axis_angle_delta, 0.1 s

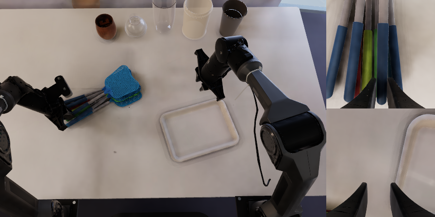R 390 -139 107, 8 18 -98, -92 -37 -14, 25. L 317 299 36, 6 -34 -94, -85 -51 13, 13. Camera 2 -7 858, 38 -1 -93, -1 -100 0

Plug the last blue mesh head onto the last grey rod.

right gripper: 2.6
left position: 0.0 -0.1 -0.5; rotation: -0.49 0.58 0.65 0.7; gripper: 0.0
